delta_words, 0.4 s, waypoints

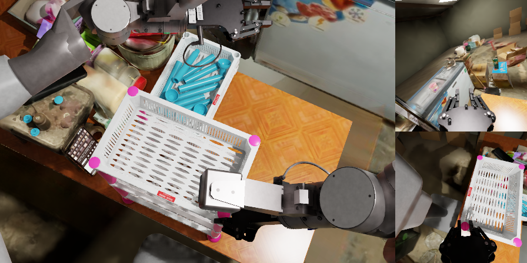R 41 629 83, -57 82 5, 12 2 99, 20. L 116 550 415, 99 13 10, 6 33 -94, 25. Camera 1018, 0 94 34, 100 0 0

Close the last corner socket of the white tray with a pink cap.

R left 1 down 8 near 6 tipaway 1 ccw 1 tipright 2 close 20 L right 0 tipaway 0 open 1
